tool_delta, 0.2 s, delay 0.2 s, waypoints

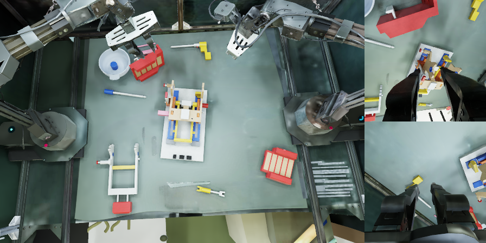R 165 688 429, -21 97 13, -57 -1 -82, 16. L -114 645 397, 26 97 -1, 90 -24 36, 29. Camera 861, -1 97 26, 100 1 0

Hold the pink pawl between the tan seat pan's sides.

R500500500500500500499 L534503500503502462501
